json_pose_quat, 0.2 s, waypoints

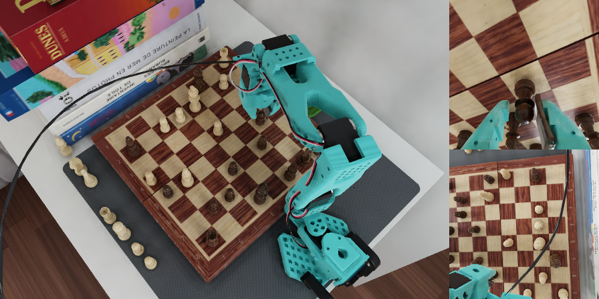R 175 -75 56, 7 -2 -100, -39 -92 -1, 11. Camera -26 180 559, 34 -29 -89, -64 -77 1
{"arm": {"position": [0.175, -0.075, 0.056], "rotation": [0.002, 0.980, -0.197, 0.037], "gripper": 0.011}}

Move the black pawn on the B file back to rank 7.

{"arm": {"position": [0.170, -0.078, 0.067], "rotation": [0.002, 0.979, -0.200, 0.040], "gripper": 0.000}}
